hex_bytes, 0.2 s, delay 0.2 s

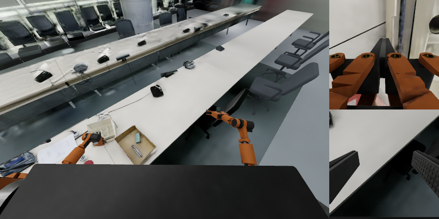R 399 746 564, 0 65 76, 100 3 -2, 73. L -562 1011 389, -9 96 25, -35 -27 90, 0. Base. Camera 1043, 0 79 61, 100 0 0

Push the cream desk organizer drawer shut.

8008008008008008000008128048367DD80E7F7FFF800800800
